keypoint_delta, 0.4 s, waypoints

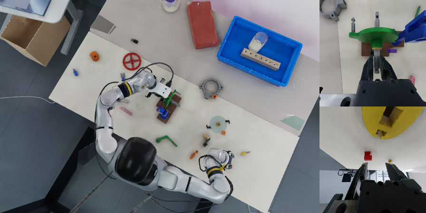R 334 1428 -10, 59 79 -17, 25 2 97, 42. L 10 1387 299, 42 88 -24, -52 2 -86, 12. Camera 1468, 0 98 17, 100 0 0

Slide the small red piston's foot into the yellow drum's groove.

R501497502498502496500501505 L500500500506500511494500490
